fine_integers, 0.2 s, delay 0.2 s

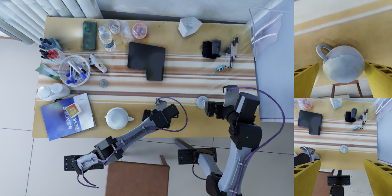R 269 -354 302, 46 1 -89, 0 -100 -1, 93. L 216 -95 31, 3 -1 -100, -29 -96 0, 93. Camera 225 -36 1173, 9 -1 -100, -5 -100 1
26885,-35370,30218,-30401,90,-7473,9300,21628,-9539,3150,31044,-4597,431,9300

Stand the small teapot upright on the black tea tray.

26884,-35370,30220,-30400,91,-7474,9300,21849,-9957,2299,30897,-4562,570,9300
